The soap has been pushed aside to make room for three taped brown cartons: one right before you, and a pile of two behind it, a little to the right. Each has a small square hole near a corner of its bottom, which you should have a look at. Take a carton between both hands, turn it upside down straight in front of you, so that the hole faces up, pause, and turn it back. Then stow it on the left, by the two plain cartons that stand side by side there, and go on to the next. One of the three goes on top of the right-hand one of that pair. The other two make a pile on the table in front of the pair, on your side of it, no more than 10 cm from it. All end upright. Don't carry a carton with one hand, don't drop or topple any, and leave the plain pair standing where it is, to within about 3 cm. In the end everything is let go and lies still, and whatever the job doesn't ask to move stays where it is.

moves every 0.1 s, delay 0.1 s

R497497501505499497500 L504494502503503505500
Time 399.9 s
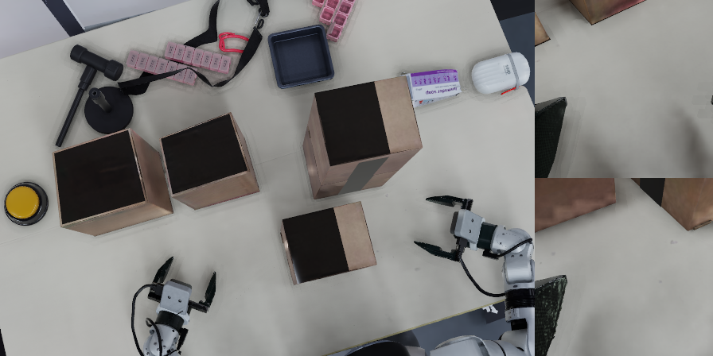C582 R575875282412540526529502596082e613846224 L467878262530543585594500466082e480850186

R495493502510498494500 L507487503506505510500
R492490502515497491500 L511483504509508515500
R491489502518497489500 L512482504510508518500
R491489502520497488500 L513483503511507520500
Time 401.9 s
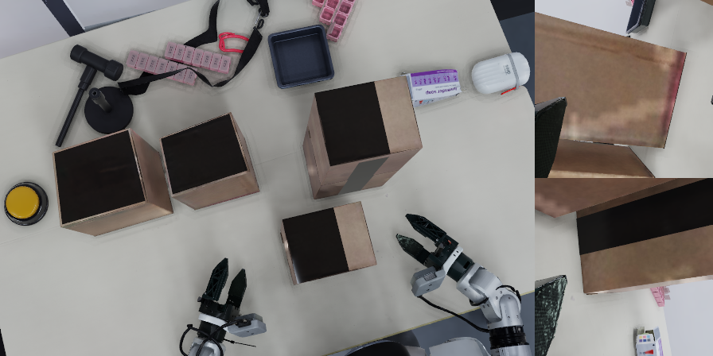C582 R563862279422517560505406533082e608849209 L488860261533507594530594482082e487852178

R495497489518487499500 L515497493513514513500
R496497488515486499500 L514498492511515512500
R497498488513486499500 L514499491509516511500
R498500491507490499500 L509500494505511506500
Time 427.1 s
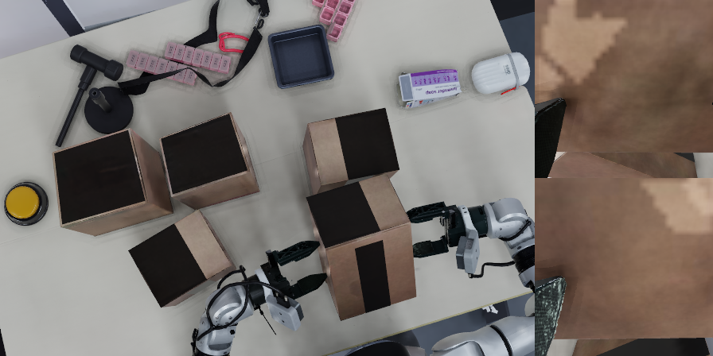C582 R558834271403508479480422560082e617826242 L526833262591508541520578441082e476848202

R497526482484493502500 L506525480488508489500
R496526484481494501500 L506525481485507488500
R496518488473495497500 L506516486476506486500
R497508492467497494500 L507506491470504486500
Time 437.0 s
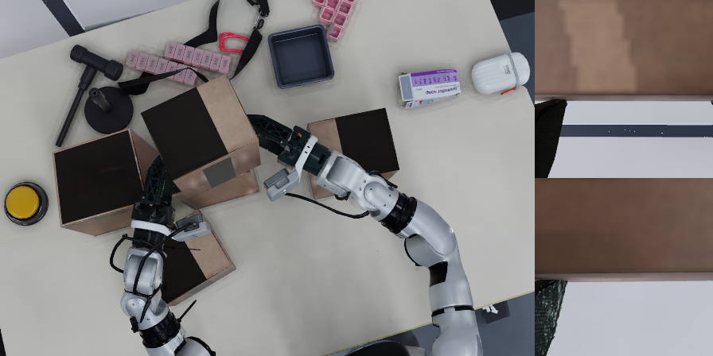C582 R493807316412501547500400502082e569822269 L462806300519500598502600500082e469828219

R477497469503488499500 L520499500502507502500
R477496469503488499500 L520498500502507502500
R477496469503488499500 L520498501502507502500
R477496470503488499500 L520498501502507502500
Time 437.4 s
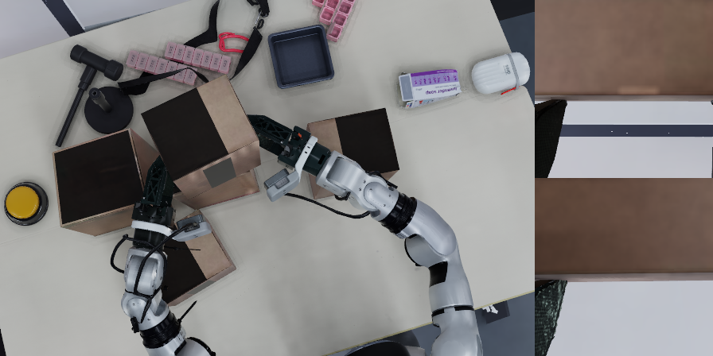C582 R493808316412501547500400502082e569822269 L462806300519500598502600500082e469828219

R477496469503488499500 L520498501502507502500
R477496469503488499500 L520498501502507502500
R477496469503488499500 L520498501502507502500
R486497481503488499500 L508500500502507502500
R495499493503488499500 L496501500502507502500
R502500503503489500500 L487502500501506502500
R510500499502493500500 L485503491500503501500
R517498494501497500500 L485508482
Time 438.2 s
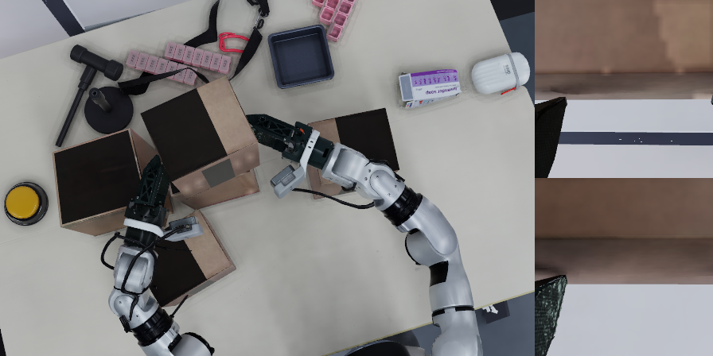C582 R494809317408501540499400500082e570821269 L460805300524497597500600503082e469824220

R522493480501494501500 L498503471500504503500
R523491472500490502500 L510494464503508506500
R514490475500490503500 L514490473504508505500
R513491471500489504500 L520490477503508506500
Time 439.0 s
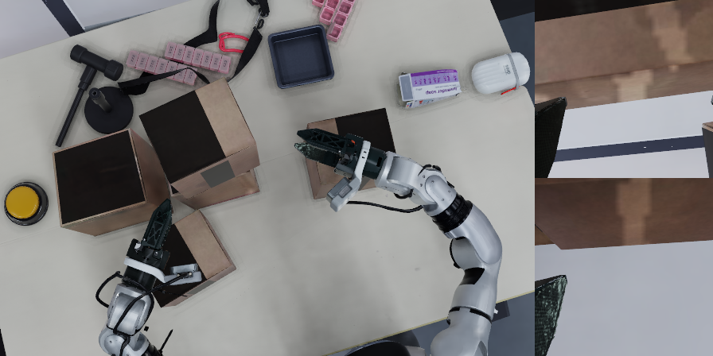C582 R514811309405500530501400505082e590826266 L465807283535502593489599502082e465827207

R521496471500491504500 L532503495496506506500
R519497469500491504500 L533505500496504504500
R522499470500491505500 L536508504495502503500
R520500473500492504500 L533508505495502503500
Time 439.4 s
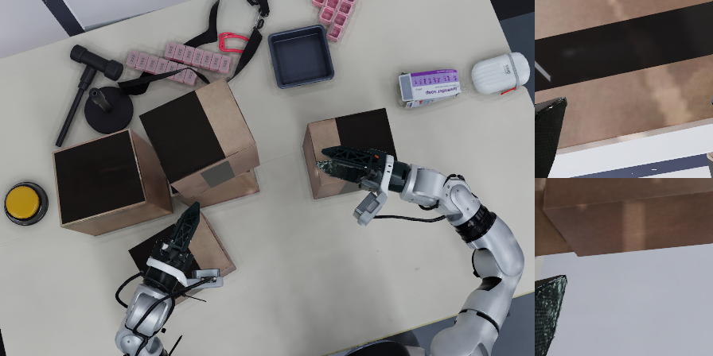C582 R524813302403499524503400508082e599828261 L476807283541507591482598500082e465828205

R520502473501492505500 L533512507495500503500
R522507474501493505500 L534514509496499502500
R519507477501494504500 L530512508497499501500e506513510
R519509482502496503500 L529514508498498500500e508515511
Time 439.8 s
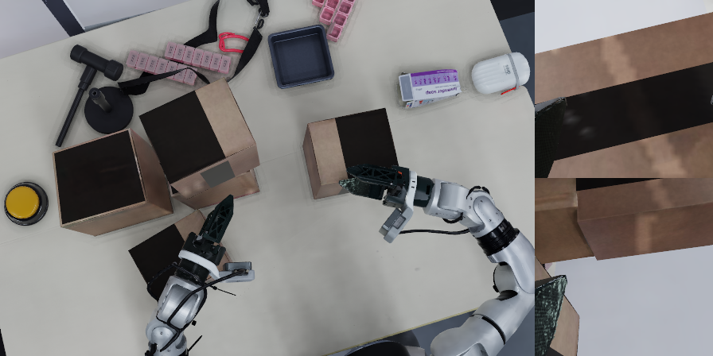C582 R533818295402497519505401510082e608829254 L488810285541512590480598496082e466831207

R521514486501498502500 L531516509498497500500
R520516489 L528515508499497501500
R521517493503501501500 L527519508499497499500
R523520496504503500500 L528523507500497497500
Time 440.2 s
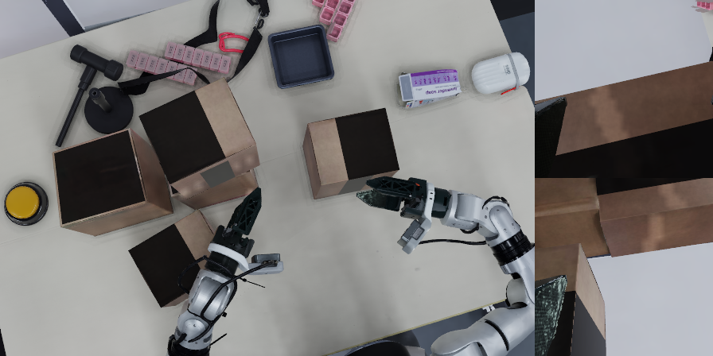C582 R541824291402495519507401511082e612830248 L498814289539512591482598495082e470836211

R520518497503503500500 L524521506500498497500
R520518499504504500500 L521525505501498497500
R523522501504505500500 L522530505501497497500
R520521502503505499500 L520528503501498497500
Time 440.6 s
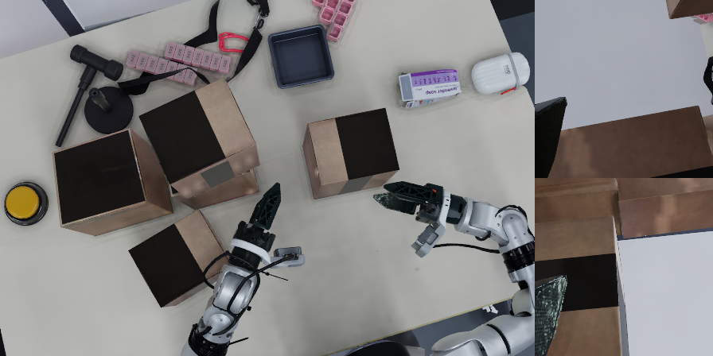C582 R550832291403496525506400507082e615832243 L506821291537509592487599496082e474843213

R519521504503506499500 L517528503502498497500
R521524507503507498500 L515534503503498496500
R518522506502506498500 L512531503502498496500
R518524509501507498500 L509532502502499497500
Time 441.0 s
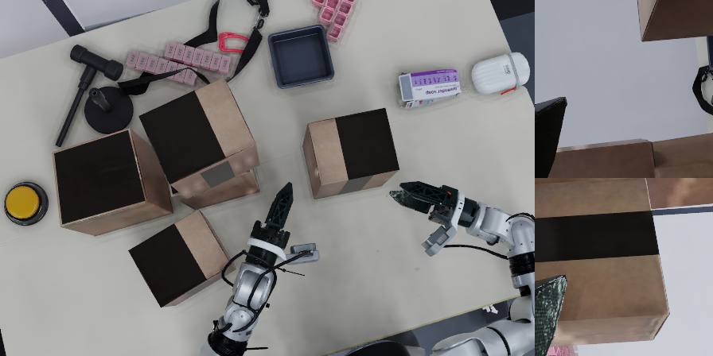C582 R558840294406496533505400503082e615836240 L511831293534504594494600498082e480850211

R518527512500510498500 L508535502503499497500
R516525511500509499500 L508533501
R513523513500509498500 L508532500502501499500
R510522514500509499500 L508531499
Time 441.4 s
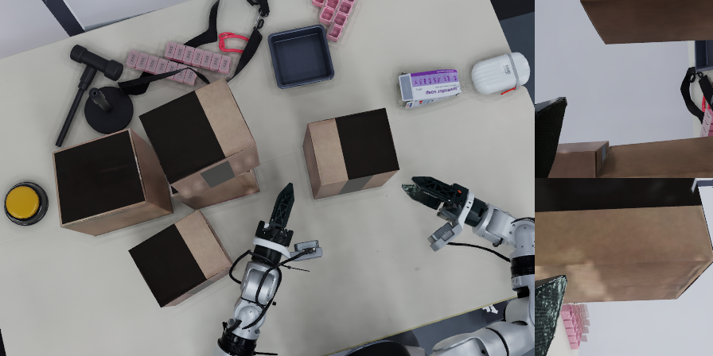C582 R564848298410498544503400502082e613839239 L512842294531500595497600501082e484854209

R507521514500509499500 L508532499501502498500
R504516509500505499500 L508522498500503499500
R501513507500503499500 L507519497499503499500
R500513505499503499500 L508517496499503499500
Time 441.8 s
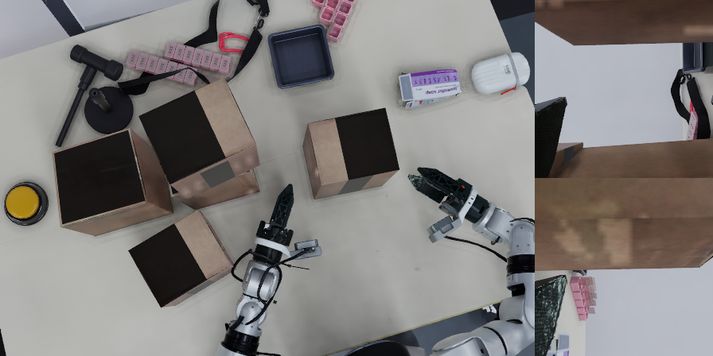C582 R568854303415499553502400500082e612841239 L512850295531498595499600502082e486855208

R499513504498503499500 L507517496
R499511503499502499500 L508514496499503499500
R498510502499501499500 L508513496498503500500
R497509502499501500500 L508512496498503500500
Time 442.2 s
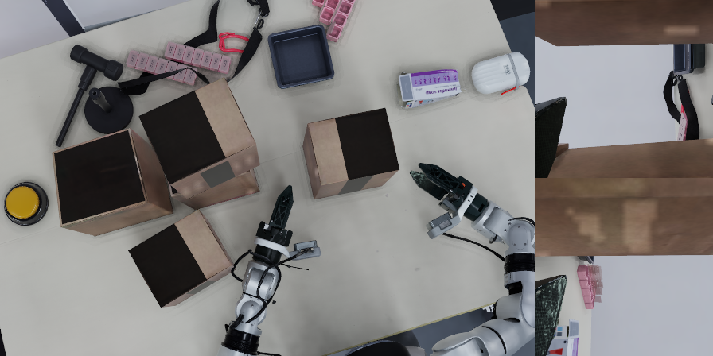C582 R569857305418501557500400501082e610842240 L512855295532499595499600501082e486855207

R497509502499501500500 L508511496
R497508502499501500500 L508511496
R497507500 L507509496
R495505499 L507506496
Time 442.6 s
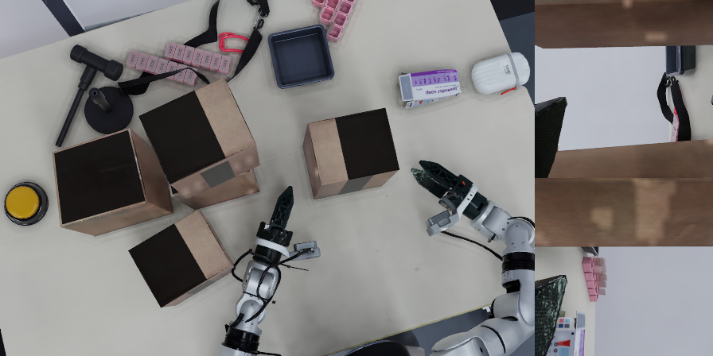C582 R570859307419502559499400501082e610843241 L513858295532500595499600500082e487855207

R495503498 L507504496
R494502497 L508503496
R494502497 L507503496
R494502497 L507502496
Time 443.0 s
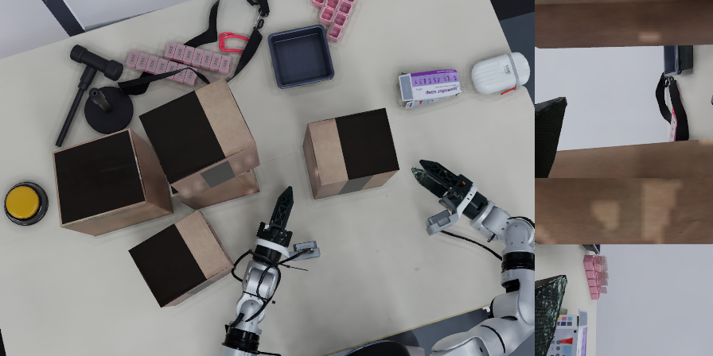C582 R570860307420502560499400501082e609843241 L513859295533500595499600500082e487856207

R495501497 L506501497
R497500498 L504500498
R498500499 L502500499
hold
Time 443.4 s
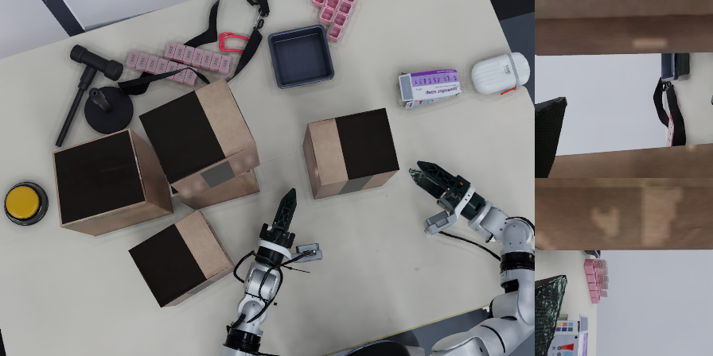C582 R569860307419502559499400501082e609843241 L514859294534500594499600500082e487856207

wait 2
R494500506 L503500508
R489500512 L505500516500501499500
R484501517500499500500 L507501523499502500500
R482504517 L508503525498502500500
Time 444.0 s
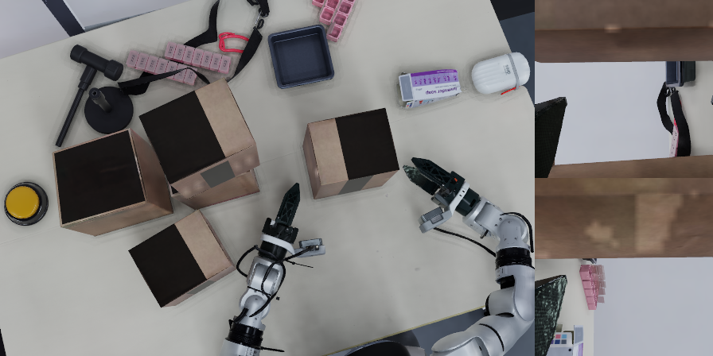C582 R566859309418500558500400501082e607844243 L516858298535499594500600501082e488855211

R481505515 L510504523498503499500
R482505513 L509505521499503499500
R484504509 L509504516
R486503506499500498500 L509504512499502500500
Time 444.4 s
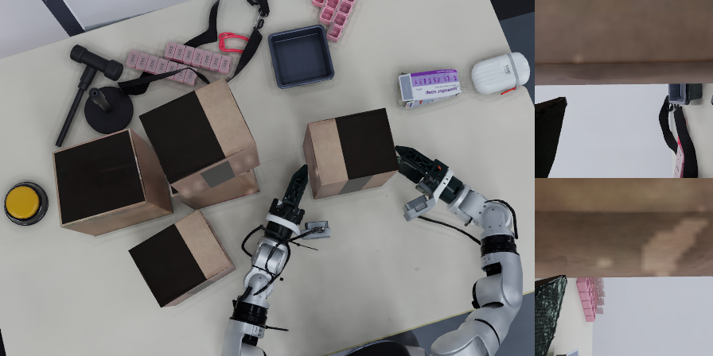C582 R559860314418500557500400501082e602844248 L520858306539499592500600501082e491853219

R485501497 L516500503
R483497490 L522497496
R481495485 L526495491
R478494483501496501500 L532493489500503500500
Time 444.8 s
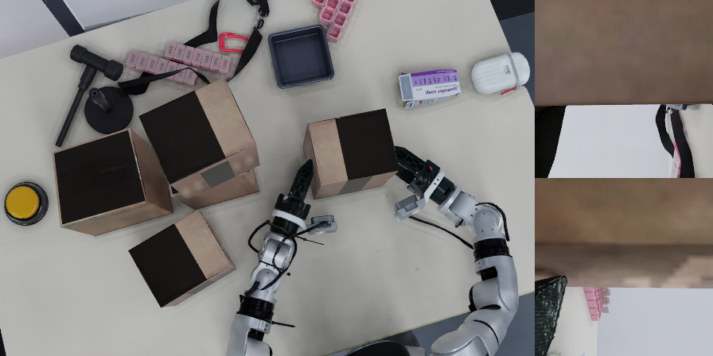C582 R556861314420503560498400502082e602847246 L522859307536500593500600499082e493854221

R479491485501495501500 L531490491500506500500
R481488487501493502500 L529487492501509500500
R482482488501492502500 L529482493502510500500
R482479488501491502500 L527478493502511499500
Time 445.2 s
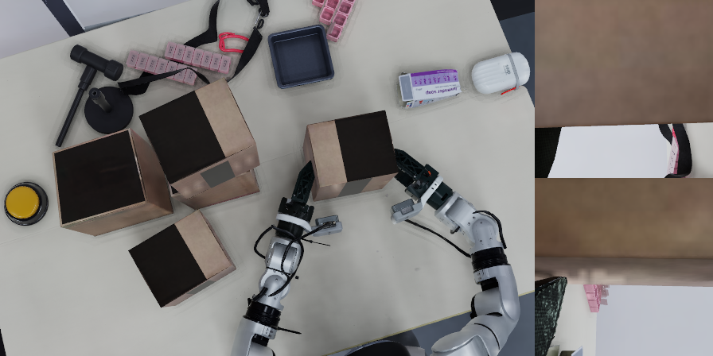C582 R556860313423504564497400502082e603848242 L522858306530502595499600498082e494855219

R488467475496484502500 L530467479497517498500
R493457463491478502500 L533457464492522496500
R496449452489473503500 L533449453490527493500
R496448449489472504500 L529448450490528492500
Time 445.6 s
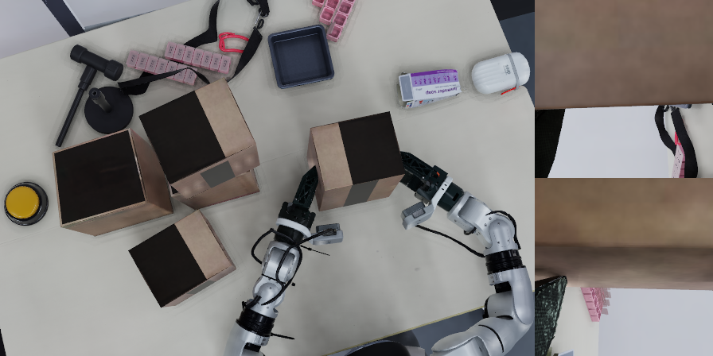C582 R558851308417511555494401511082e609843241 L524850301539509591501600490082e489854217

R495450447489472505500 L524450448492528492500
R495452447490472505500 L520451446493528491500
R493460448491473506500 L515460447494528490500
R493468450492473507500 L511468449495527490500
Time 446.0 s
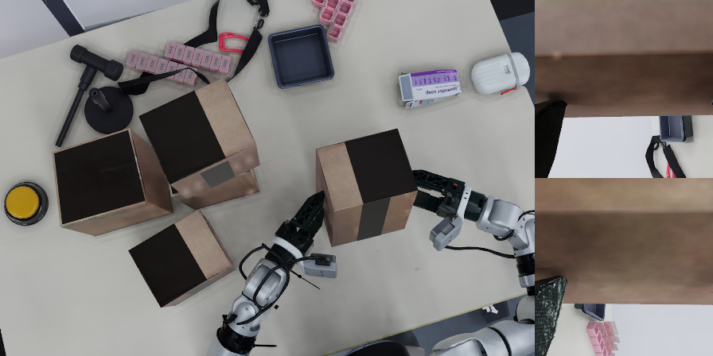C582 R560837294406516531492404525082e617831240 L527835286561515578506597476082e482851213

R494479463495480506500 L511478462497521492500
R496488465496480506500 L511486463498521492500
R497495463495478506500 L509494459498524490500
R496503456494475507500 L507503454498526488500
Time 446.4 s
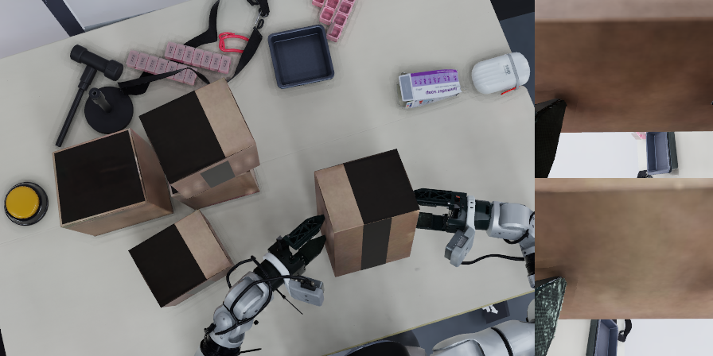C582 R559832283401514509490407534082e618825240 L527831275576514563509594468082e478848209

R497509455493475508500 L505509454498526488500
R497506469496482507500 L506505467500519492500
R497507473494483507500 L505506470499518491500
R497512473491483506500e491515507 L504511470496519489500
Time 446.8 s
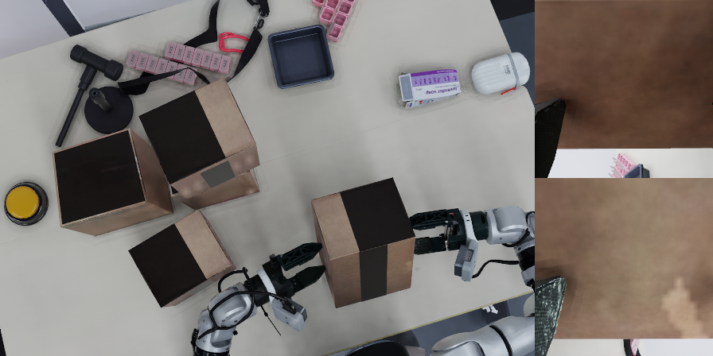C582 R558835271401508485487409540082e617826243 L526834263589507545512591461082e476848202

R498510479474487501500e497502504 L505509475479515485500
R499504489461494494500 L505503485464509483500
R498499496451498489500 L506497493453504482500
R497500498448500488500 L505497496449503482500
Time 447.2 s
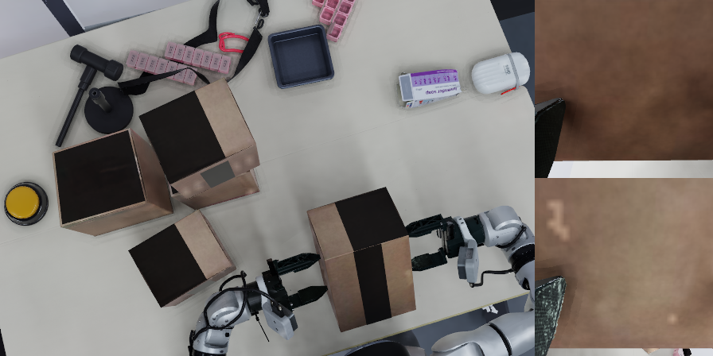C582 R559838265404504472478427565082e616824244 L527838257594502533521574436082e475847199

R497499498447500488500 L505497497448502482500
R497498498447500488500 L505496497448502482500
R497497499448500488500 L505495497449502482500
R496497500448500488500 L504494497449501481500
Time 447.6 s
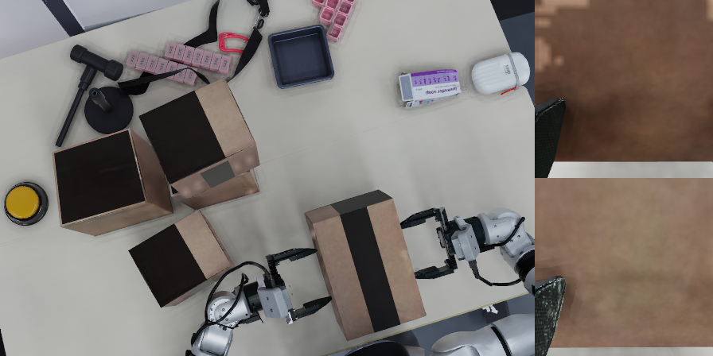C582 R559839265404504471471483594082e618815243 L527839257595504531530518406082e470841198

R496498500448501488500 L504494498449501481500
R496498500447501488500 L504494498449501481500
R496499500447502487500 L504494498449500481500
R496499500447501487500 L504494498448500482500
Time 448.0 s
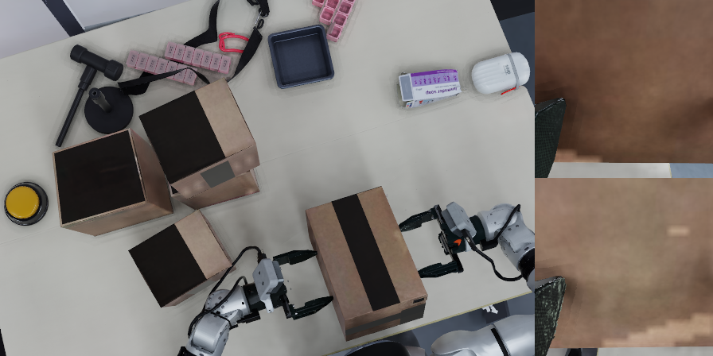C582 R559838265405502470474546585082e617810243 L527839256595503530528455415082e468836200

R495506497458500488500 L502501495458501486500
R493514494469499491500 L500508492469502489500e503506502
R491520490476498492500e499520505 L498515488476503492500e504510497
R490520489481497493500e499521504 L496515488480503494500
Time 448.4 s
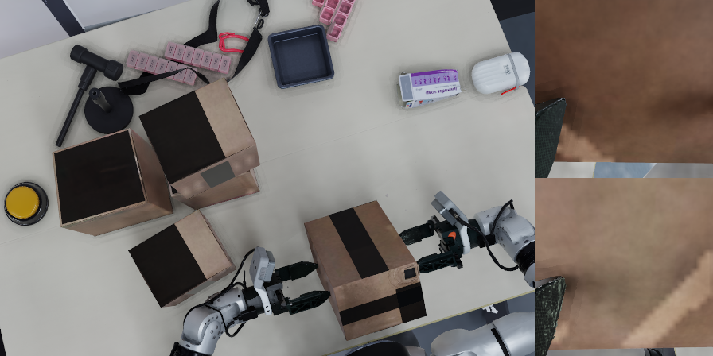C582 R558841263405501470485584552082e617811245 L526842254596504529519417448082e467834201

R491513492489497495500 L497508491487503496500
R492509493492497496500 L498504492489502494500
R492510492491497496500 L499504492489502494500
R492510492491497497500 L499503492489502494500
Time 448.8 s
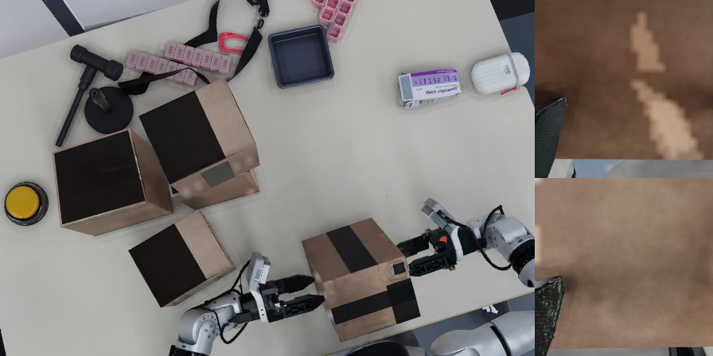C582 R557846260405502467490593535082e616815246 L525847250597506525515408464082e467835200

R493508493492498497500 L499501494491502495500e503508499
R494505495495499499500 L500498497495501496500e504509500
R494503495495499499500 L499497498495500496500
R494503494493498498500 L499496498494501495500
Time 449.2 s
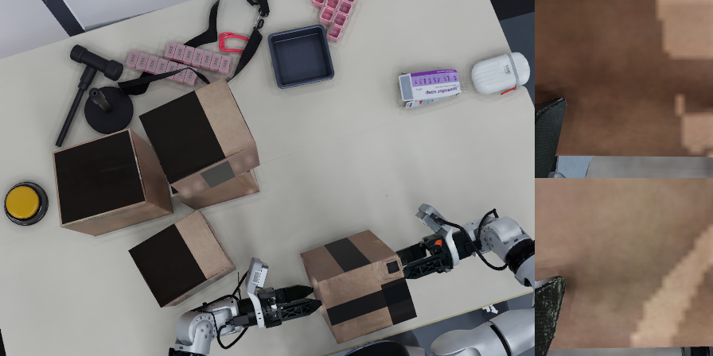C582 R556849258406502466493596526082e616817246 L524850247597506522511404475082e468837199

R494503492491498497500 L499497497492501494500
R494503491490498497500e500511499 L499497497491501494500
R494502493493499499500e500511498 L500496498494500495500
R495500497497499500500 L501494501497499496500
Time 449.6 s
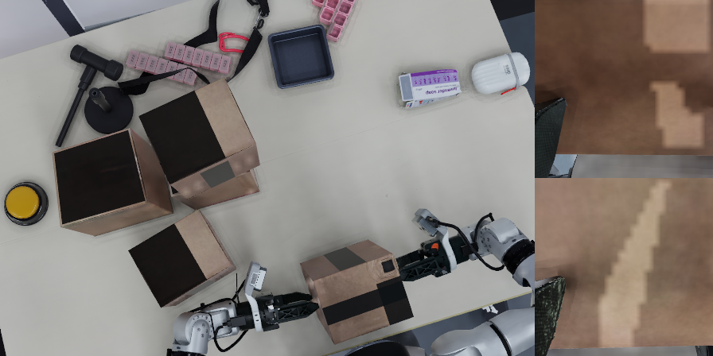C582 R555850255406502465497599515082e616819246 L523851245598505520508401485082e468837199

R496498500 L501493504501499497500
R496499500 L501493505501499497500
R496499500 L501493504501499497500
R496499500 L501493504501499497500
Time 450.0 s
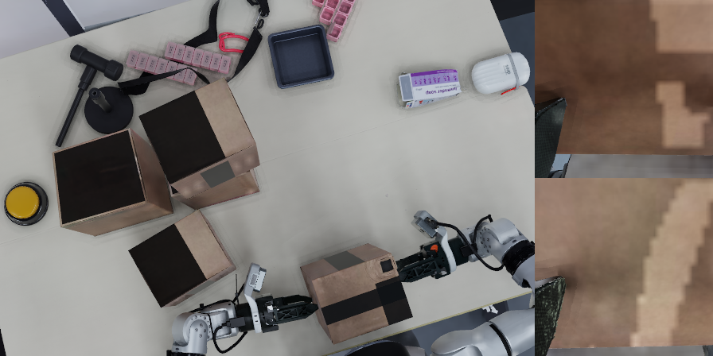C582 R555850255406502465497599512082e616820246 L523851244598505519507401487082e469838199

R496499500 L501493504502498497500
R496499500 L501493504502498497500
R496499500 L501493505502499497500
R496499500 L502493505502499497500
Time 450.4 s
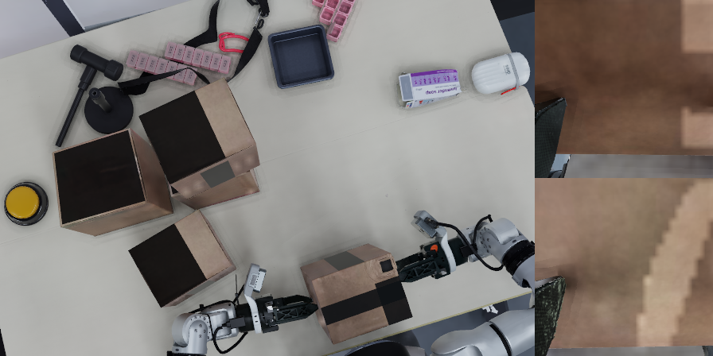C582 R555850255406502465497599512082e616820246 L523851244598505520507401488082e469839198

R496499500 L501493504502499497500
R496499500 L501493504502499498500
R496499500 L501493504502499497500
R496499500 L502493504502499497500
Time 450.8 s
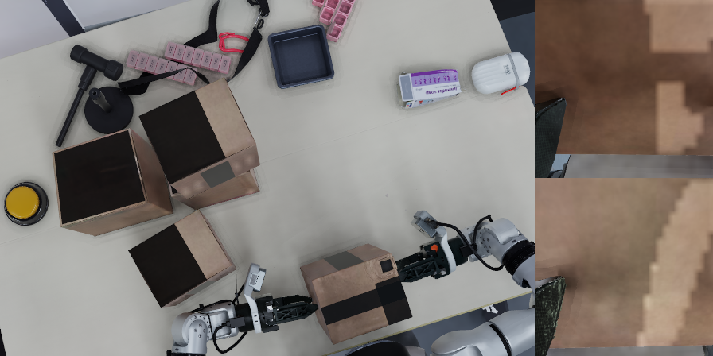C582 R555850255406502465497599512082e616820246 L523851244598505519507401487082e469839198

R496499500 L502493504502499497500
R496499500 L502493504502499497500
R496499500 L502493504502499497500
R498496505508499503500 L503491509508497499500
R499493510514499505500 L504488513514496500500
R500490516520499507500 L505484518520494502500
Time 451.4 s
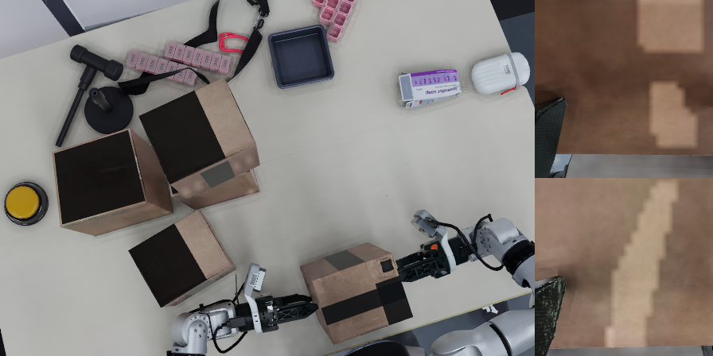C582 R555849255406502465496599516082e616820246 L523851245598505520508402484082e470839198

R500487519522500508500 L505481520523493503500
R499484519523500508500 L505478520524492503500
R498483517523501508500 L504476520524492502500
R496485514523501509500 L502477517525494503500e507511502
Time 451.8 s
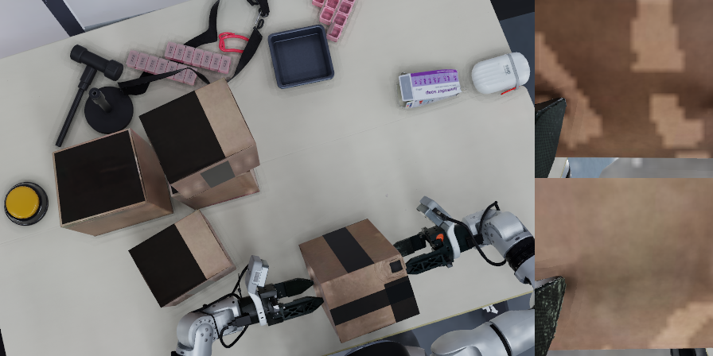C582 R556845261406502465488592538082e616819246 L525846250596505528516409462082e470841198

R495487511523500509500e501506497 L502480513525495503500e508512503
R495492506528500510500e503509494 L502486507529498506500
R496495503534500511500 L502490504533500509500
R495496502542499513500 L503492502540501511500
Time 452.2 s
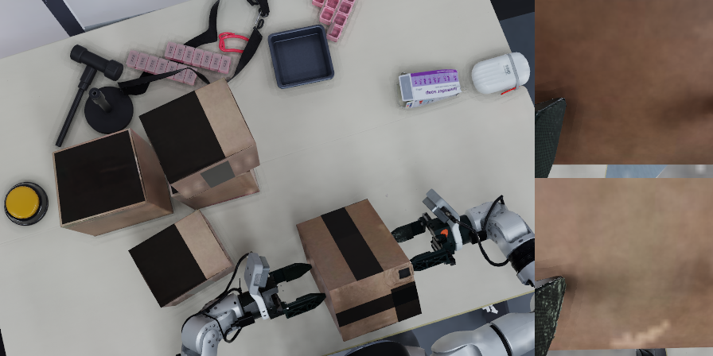C582 R556842264406500467479577561082e617820244 L524843254594503534525425439082e473844197

R495496502546499515500 L502493501544501512500
R495496501550499517500 L503493500549501514500
R496496501552499517500 L503493500551501515500
R496495501553499517500 L504494500552502516500
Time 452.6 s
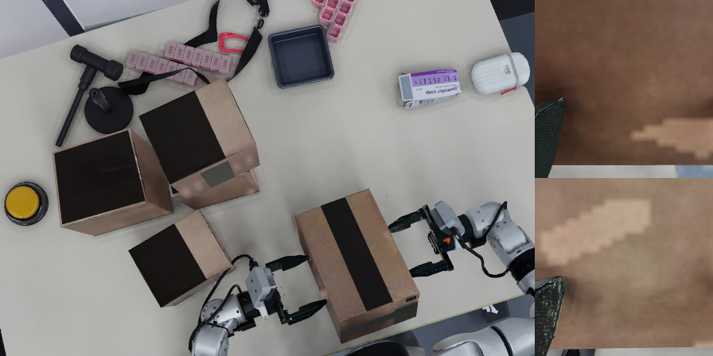C582 R556842265406500467469533589082e618824241 L524842255593502536534469411082e475847194

R497496501553500517500 L504495500552502517500
R497498500551500517500 L504496499550502516500
R498498499549500516500 L504497498547501515500
R498498499543500514500 L505498498542501513500
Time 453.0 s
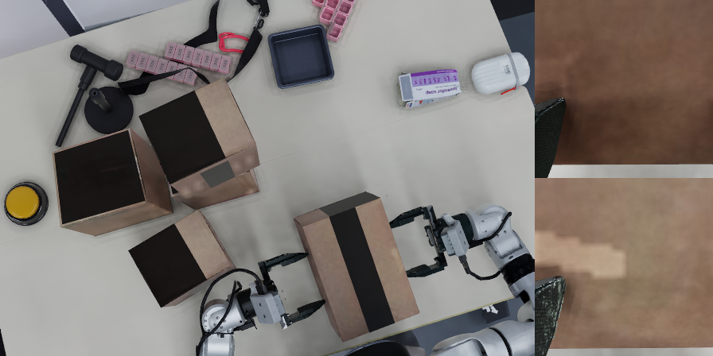C582 R555842265406500467468471590082e616833239 L524841255593502536533531411082e480852194

R497498499539500513500 L504498498538502512500
R491491503532499510500 L498491501530499512500
R485484506527498508500e491501517 L492483504525497511500
R477473510522498507500e491493523 L485472508520494511500
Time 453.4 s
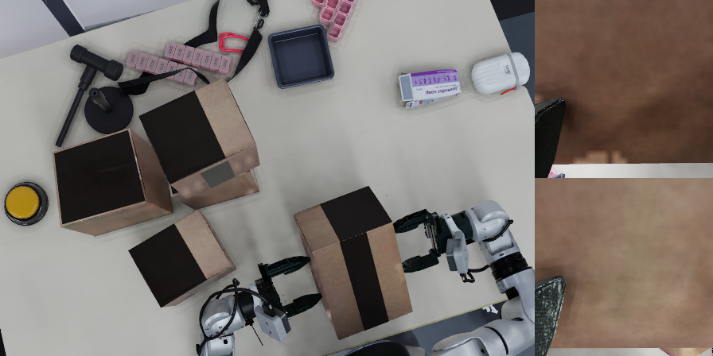C582 R554840266406502466474431568082e612839241 L523839256593502538526570433082e482854195

R472468512520498507500 L480465509517492511500
R467462513518500506500 L476459510515490512500
R465458513517501505500 L474455511514489511500
R462456511516502505500 L472453510513488511500
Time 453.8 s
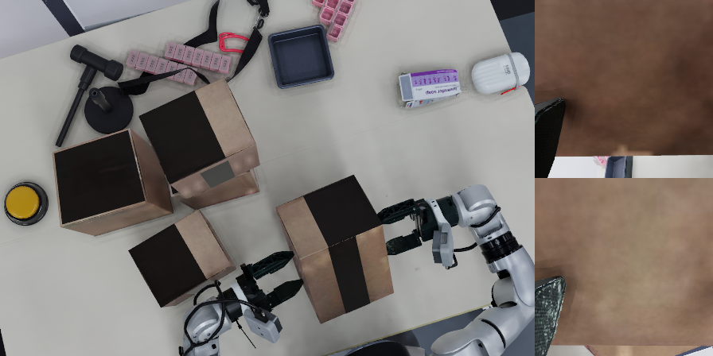C582 R545829272406504467479415549082e608836250 L514827260586508551520586452082e477849198

R461455510516503505500 L471453508513488510500
R458456507515504504500 L468455506513488510500
R456457504515505504500 L466456505513488509500
R451462500514505504500 L462460503512487509500
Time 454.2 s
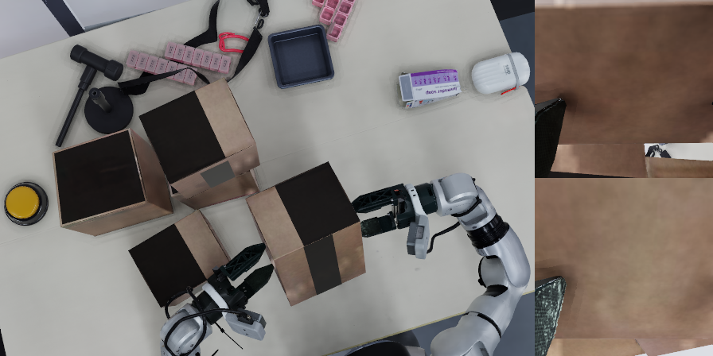C582 R532813277404506473485407532082e601831258 L501811264573511567514594469082e470840201

R448465497514505505500 L460463500512487509500
R450474492513503505500 L461473497511487507500
R453482488511501504500 L465481494510489506500
R457487486510500504500 L469487492509490505500
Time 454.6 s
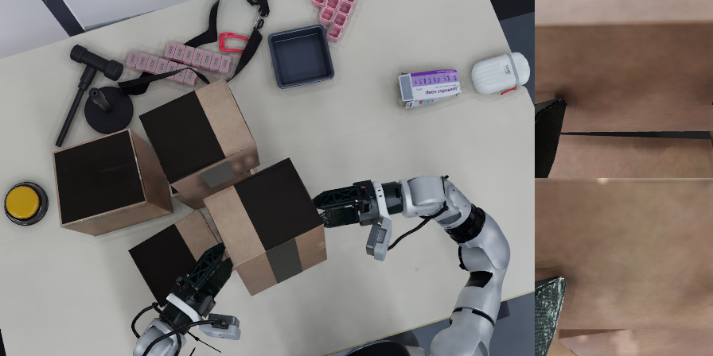C582 R516803279402506483491402520082e592827265 L486801264558510581509598482082e467834201

R456490483509499504500 L469490491508490505500
R455493481509499504500 L468492489508489506500
R456494479509498504500 L468493489508489506500
R456497476509497504500 L469496488508489505500
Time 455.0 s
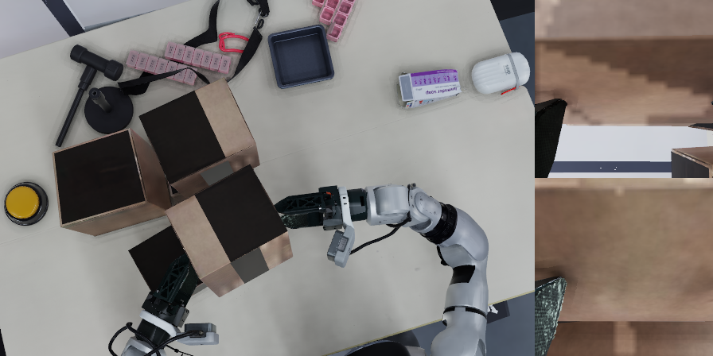C582 R502801278401505489493401512082e582826268 L473799261543507590507599489082e467834198

R456500475509496504500 L469499487508489505500
R457501476509496504500 L471501487508490505500
R471498478507495504500 L484498491506495504500
R475500478506495503500 L488499493505496504500
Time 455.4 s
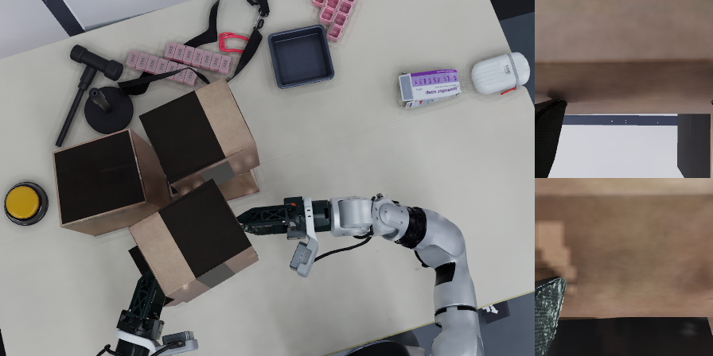C582 R489802275400503492496400506082e573826268 L460801257528503596504600496082e468836196

R476501477505494503500 L489500493505495503500
R475502477505494503500 L488502493505494503500e502503492
R478500477506494503500 L491500493505496503500e502502493
R482498478506494502500 L494498495505498503500
